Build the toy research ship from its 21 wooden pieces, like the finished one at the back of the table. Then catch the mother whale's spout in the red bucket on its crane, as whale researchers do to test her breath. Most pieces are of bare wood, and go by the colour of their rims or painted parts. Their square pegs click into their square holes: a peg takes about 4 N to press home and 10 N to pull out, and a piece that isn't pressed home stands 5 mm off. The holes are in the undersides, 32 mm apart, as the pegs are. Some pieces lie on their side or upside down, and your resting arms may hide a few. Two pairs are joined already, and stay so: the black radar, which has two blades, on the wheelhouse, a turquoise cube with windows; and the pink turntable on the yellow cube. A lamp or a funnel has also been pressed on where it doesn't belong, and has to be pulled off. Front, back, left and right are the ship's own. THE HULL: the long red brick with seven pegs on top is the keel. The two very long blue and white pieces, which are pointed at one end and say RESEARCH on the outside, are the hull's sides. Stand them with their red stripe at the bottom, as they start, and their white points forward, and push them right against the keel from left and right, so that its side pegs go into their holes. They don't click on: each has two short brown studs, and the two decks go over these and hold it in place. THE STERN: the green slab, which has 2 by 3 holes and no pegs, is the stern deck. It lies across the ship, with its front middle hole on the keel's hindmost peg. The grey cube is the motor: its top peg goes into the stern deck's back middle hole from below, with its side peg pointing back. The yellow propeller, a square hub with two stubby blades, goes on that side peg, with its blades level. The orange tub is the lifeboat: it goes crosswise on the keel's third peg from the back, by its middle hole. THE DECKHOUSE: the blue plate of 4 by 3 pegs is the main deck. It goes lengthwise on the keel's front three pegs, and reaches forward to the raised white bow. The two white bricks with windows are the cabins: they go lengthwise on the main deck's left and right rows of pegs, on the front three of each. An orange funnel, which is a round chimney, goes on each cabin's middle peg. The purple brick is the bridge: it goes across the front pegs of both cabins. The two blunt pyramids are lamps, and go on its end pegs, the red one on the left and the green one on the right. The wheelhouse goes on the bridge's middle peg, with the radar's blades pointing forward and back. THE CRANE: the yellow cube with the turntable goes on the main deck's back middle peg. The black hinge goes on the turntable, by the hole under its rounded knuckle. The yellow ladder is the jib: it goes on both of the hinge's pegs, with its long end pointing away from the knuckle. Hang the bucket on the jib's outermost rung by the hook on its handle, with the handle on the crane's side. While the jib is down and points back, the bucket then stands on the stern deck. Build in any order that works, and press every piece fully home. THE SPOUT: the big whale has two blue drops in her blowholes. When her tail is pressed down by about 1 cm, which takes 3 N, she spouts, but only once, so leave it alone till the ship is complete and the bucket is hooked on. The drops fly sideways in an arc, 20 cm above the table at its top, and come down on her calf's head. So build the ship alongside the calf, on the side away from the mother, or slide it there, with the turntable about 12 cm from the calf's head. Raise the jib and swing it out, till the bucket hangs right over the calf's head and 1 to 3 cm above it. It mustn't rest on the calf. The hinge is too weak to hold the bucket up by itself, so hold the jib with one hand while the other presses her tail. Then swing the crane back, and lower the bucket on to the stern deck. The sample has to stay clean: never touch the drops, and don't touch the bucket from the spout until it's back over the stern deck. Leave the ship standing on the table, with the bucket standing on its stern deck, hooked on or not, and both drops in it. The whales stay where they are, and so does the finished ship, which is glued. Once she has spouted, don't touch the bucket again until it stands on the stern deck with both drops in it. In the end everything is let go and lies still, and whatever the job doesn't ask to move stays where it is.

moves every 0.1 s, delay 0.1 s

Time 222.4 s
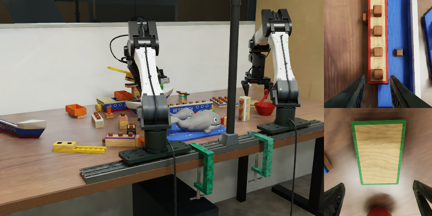C514 R613581629500600501600500503088 L497578596545588519537501407034

L506513497497500498500
L506513496497500498500
L506513496497500498500
L505511497
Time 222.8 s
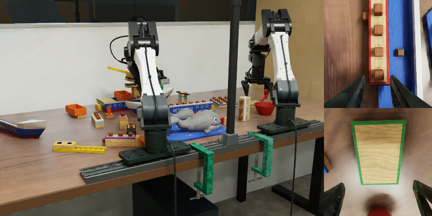C514 R613581629500600501600500503088 L497579596545588519537501407034

L505511497
L506510497
L505509497
L504506497
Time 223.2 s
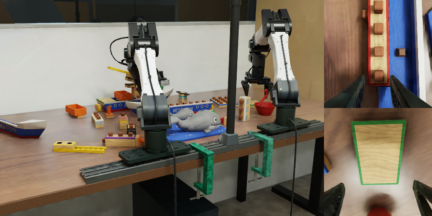C514 R613581629500600501600500503088 L497581595545588518537500407034

L503503498
L502501499
hold
hold
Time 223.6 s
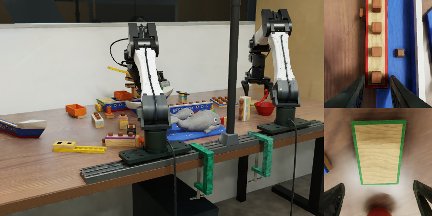C514 R613581629500600501600500503088 L497581595546587517537499407034

hold
L501501499500500500471
L501500499500500500471
L501501497499500501484
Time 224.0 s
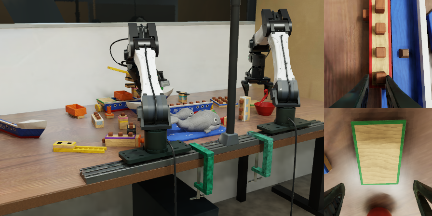C514 R613581629500600501600500503088 L497581596546587519538500407022

L501501497499500501484
L501501497499500501484
L501501497
L501501497
L501501495499499501490
L502500494499498501490
L503501491498497500490
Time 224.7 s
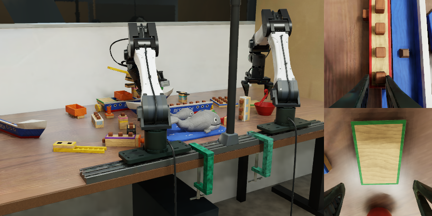C514 R613581629500600501600500503088 L497581596546587520538501408022

L504501488498495500490
L506501485497494500490
L507501483496494500490
L508501483496494500490
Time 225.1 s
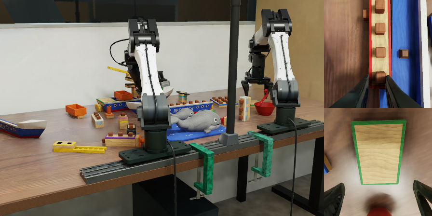C514 R613581629500600501600500503088 L497581595545586524542503409022

L508501482495494501490
L508501484495495501490
L508501485496496501490
L508501485496496501490
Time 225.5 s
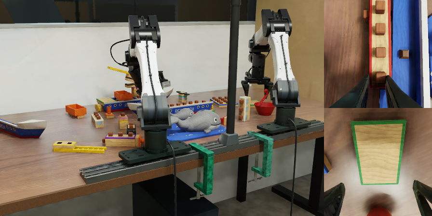C514 R613581629500600501600500503088 L498581592544586526548502412022

L508501486496497501490
L508501486496497501490
L508501487497497501490
L509501487496497501490
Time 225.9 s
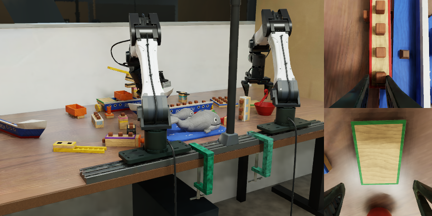C514 R613581629500600501600500503088 L499581590543586528551502414022

L508501488496498502490
L508501490496499502490
L507501491497500501490
L507501491497501501490
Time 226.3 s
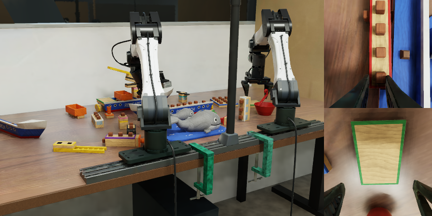C514 R613581629500600501600500503088 L499581589542586529554501416022

L507501491497501501490
L507501491497501501490
L507501491497501501490
L507501491497501501490
L507501491497501501490
L505500494498501501490
L503500496499502501490
L502500499
L502500499500502500490
L502499499500503500490
L503500499500505500490
L503500499500506500490
L503500500500506500490
